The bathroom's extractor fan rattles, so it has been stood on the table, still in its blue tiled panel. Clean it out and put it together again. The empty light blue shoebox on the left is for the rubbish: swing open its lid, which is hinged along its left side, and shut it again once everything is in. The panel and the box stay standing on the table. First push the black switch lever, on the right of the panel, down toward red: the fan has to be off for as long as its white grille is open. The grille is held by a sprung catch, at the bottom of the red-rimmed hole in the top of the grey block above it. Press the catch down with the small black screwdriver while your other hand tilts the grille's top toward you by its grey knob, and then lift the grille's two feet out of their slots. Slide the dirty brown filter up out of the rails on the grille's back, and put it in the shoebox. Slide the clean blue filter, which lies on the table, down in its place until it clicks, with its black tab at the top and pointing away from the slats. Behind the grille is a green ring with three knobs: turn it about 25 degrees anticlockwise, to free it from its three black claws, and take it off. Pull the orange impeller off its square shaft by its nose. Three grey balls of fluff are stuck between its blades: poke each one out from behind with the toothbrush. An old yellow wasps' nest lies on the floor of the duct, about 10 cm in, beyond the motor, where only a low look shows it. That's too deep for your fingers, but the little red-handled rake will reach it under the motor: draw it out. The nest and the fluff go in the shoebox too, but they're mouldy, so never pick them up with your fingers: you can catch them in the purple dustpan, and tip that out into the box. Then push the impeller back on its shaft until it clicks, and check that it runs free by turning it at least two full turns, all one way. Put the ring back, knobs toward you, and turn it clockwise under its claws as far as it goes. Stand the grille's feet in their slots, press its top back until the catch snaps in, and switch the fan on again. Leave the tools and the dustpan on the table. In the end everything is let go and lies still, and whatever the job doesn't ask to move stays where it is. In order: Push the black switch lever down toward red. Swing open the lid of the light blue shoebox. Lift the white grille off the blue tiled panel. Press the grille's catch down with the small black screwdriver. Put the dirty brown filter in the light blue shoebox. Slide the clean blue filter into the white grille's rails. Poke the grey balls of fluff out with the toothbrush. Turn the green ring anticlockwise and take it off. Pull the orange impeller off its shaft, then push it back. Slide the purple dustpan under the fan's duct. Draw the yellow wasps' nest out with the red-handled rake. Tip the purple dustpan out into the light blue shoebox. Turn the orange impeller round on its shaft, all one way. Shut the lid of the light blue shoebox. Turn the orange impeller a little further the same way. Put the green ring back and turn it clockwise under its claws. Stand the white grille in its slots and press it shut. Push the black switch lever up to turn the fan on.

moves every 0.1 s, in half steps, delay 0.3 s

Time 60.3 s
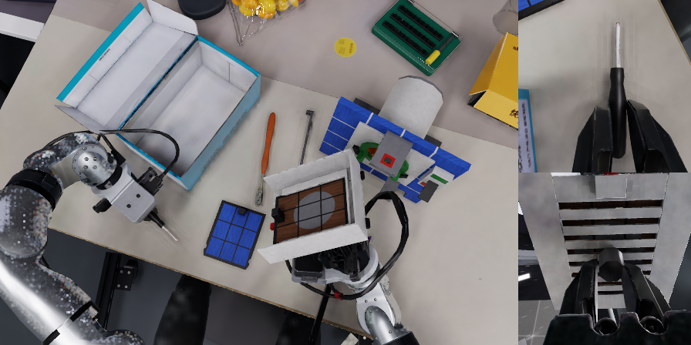C573 R520648281448425541493456411018e560677219 L454702290539586466433501426012e428637270

R534484510518518486490 L502506489493500498490
R529484508514514492490 L501506487493500498490
R524484506509510496490 L501506487493500498490e494508496
R519484505509508501490 L501506487
R519484505507508502490 L503504490
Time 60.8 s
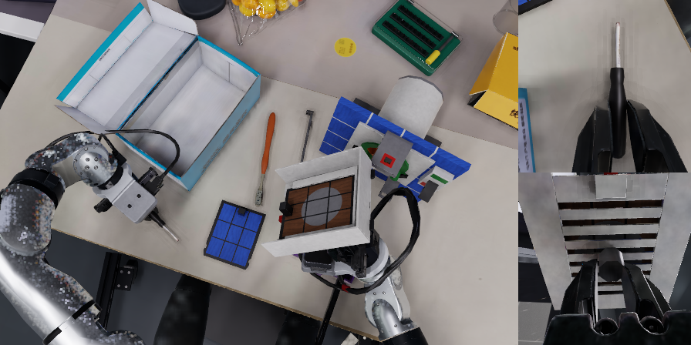C573 R523647283444426538484465408018e560675220 L454702290539586467433502426012e429638270

R519484505507508502490 L505502492
R519484504507508502490 L504504488
R519484504507508502490 L502504489
R519484504507508502490 L501506487
R517484504507508502490 L504504488
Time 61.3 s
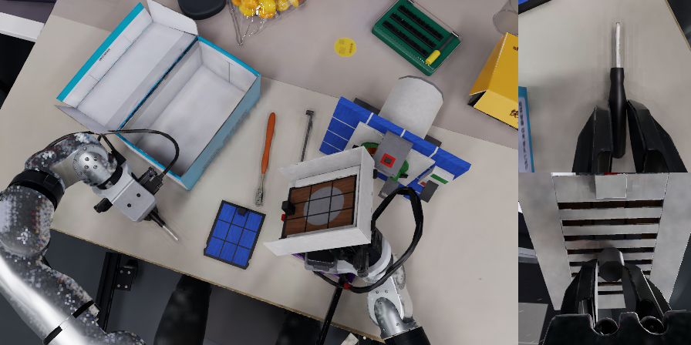C573 R523647283443427538483466408018e561675221 L454703290540585466434502425012e428639270

R517484504507508502490 L504504488
R515488505504506500490 L504504488
R512490504503506501490 L504504488
R512490504 L504504488
R511490502 L502504489
R511492502 L502504493
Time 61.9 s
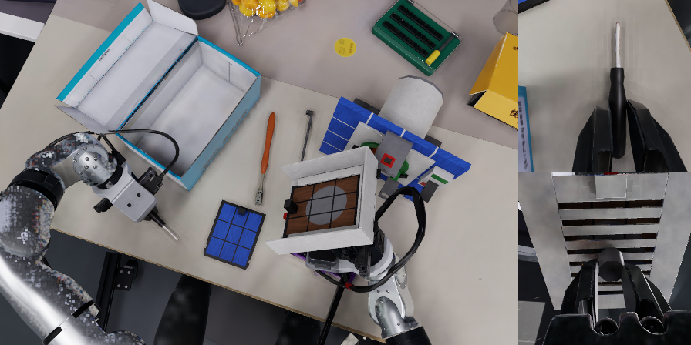C573 R524647283444426537482467407018e561675221 L454703290540585466434501425012e428639270

R511492502 L500502496
R511492502
R511492502
R511492502
R512492504
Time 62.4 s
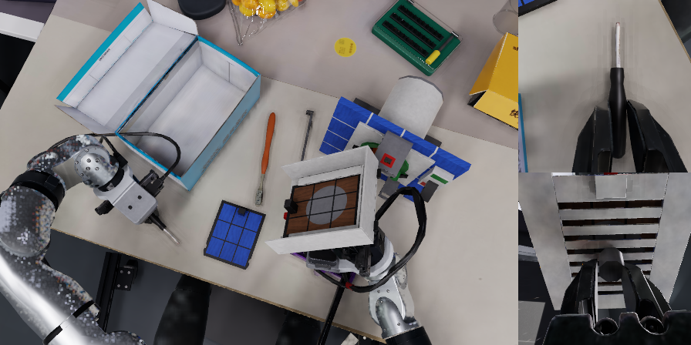C573 R524646283444426537481467407018e561675221 L454703289540585464433500426012e428639270

R512492504
R510494503
R508494503
R508494503
R508496503
R508496503
R508496503
R508496503 L500500500500500500522
R507494502 L500500500500500500522
R507494502 L500500500500500500518
R507494502
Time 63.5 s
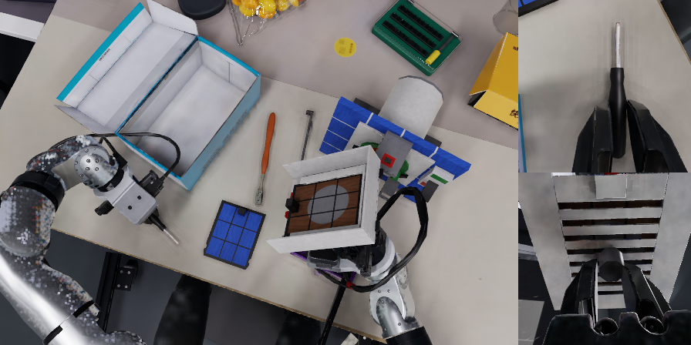C573 R524646283444426538480468407018e561675221 L454703289540584464433500426014e428639270

R505496502
R505496502
R505496502
R505496502 L490474508
R505496502 L481448516
R504496500 L501428514498490494500
R503496501 L526424507492478490500
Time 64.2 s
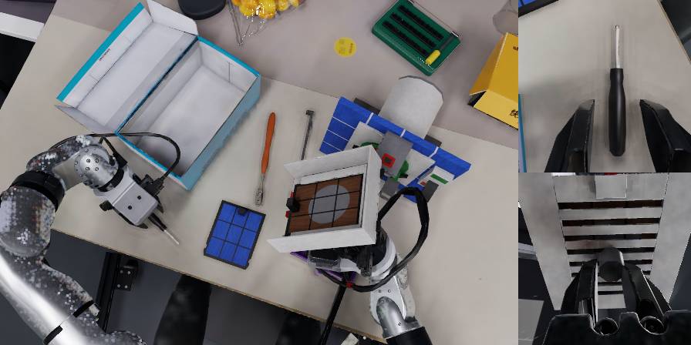C573 R524646283444426538480468407018e561675221 L454703288540584464433500426033e428639270

L560422494482470486500
L579424488475466484500
L596418486473466485500
L600414487471466486500
L603410488471470486500
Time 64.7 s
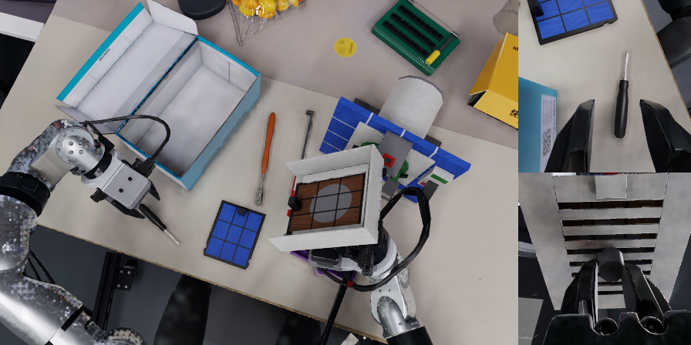C573 R525646283445426538479468407018e561675221 L458688291549580466443499418033e425634266

L601408489470472484500
L602404492470474484500
L602402492469476482500
L603402494470476479500
L601402495472476477500
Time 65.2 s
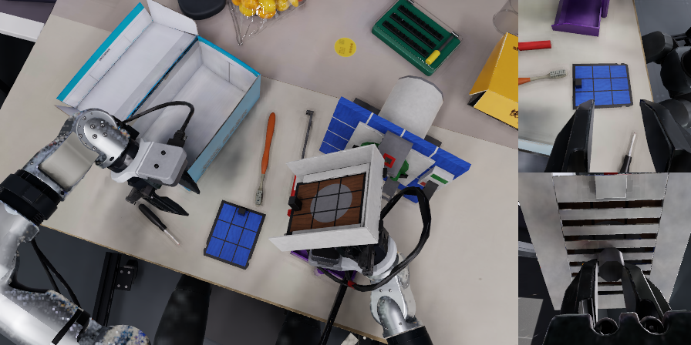C573 R525645283445425538479468407018e561675221 L478669289566566465464486408033e426629264

L593408496473478476500
L586414494476482477500
L554442496485490484500
L526466496495496491500e507502506
L508482499e499508503
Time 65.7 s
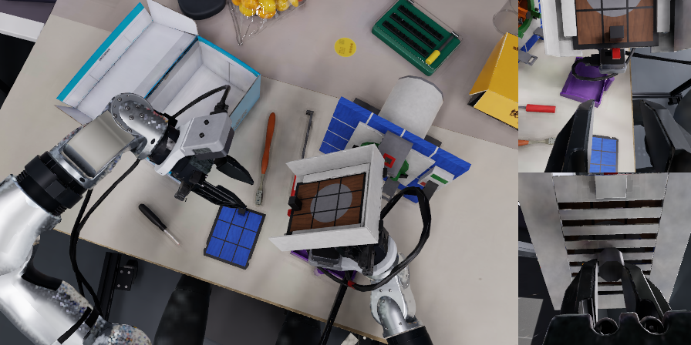C573 R525645283445425538479468407018e561675221 L499650289580549465478470407033e433623268

L506486498
L504488500507500497500
L504492499
L503494497
L503494497
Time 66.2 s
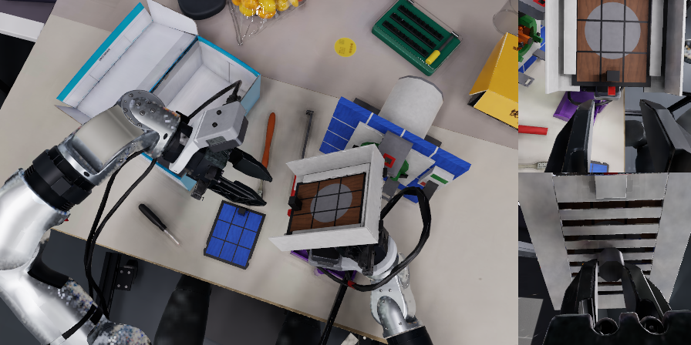C573 R525645283445425538479468407018e561675221 L504645288584542466480465408033e435623270

L503494497
L505492496
L503492497
L503494497
L503494497
L503494497
L505494496
L505494496
L504494499
L502494499
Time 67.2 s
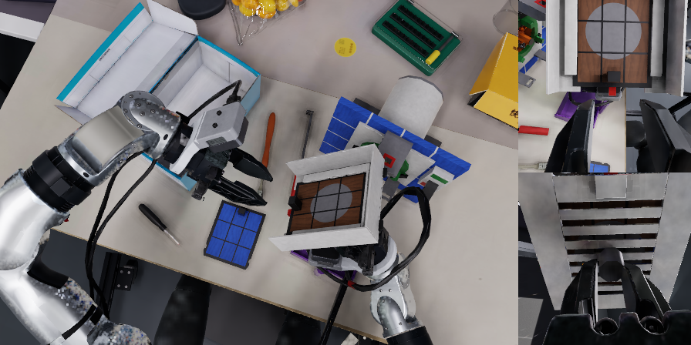C573 R525645283445425538479468407018e561675221 L504645288584543466480466408033e435623270

L502496499
L502496499
L502494499
L502494499
L502494499
L502494499
L502494499
L516502496
L529510493
L539514489
L542514486497502499500
L535512486
L531510486
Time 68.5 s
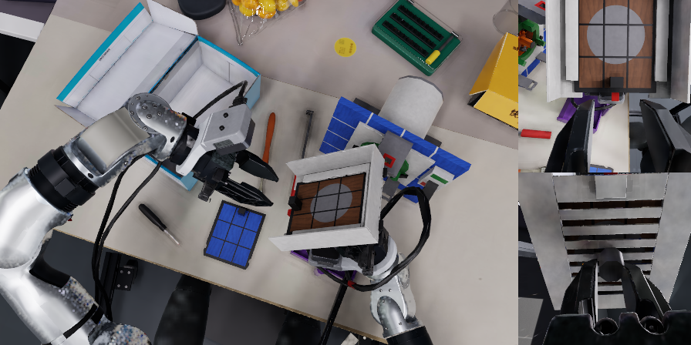C573 R525645283445425538479468407018e561675221 L507646288584543467481468407033e436623270

L519504488e504514509
L510500494e500512506
L504496494502502499466
L501494497504500500466
L501496497503500501480
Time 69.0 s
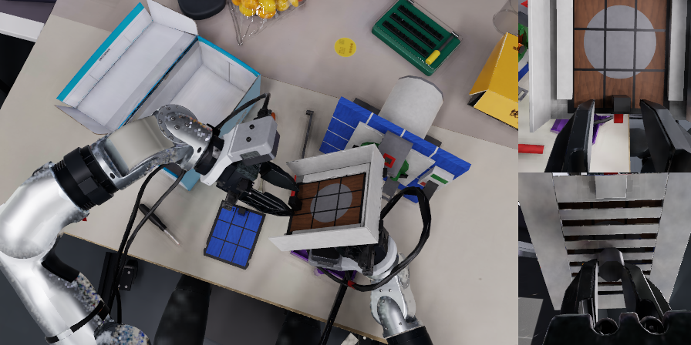C573 R525645283445425538479468407018e561675221 L513649286584543466480465408033e439624273

L502498499503500501489
L502498499502502499489
L502498499502502499489
L487506499
L474516499
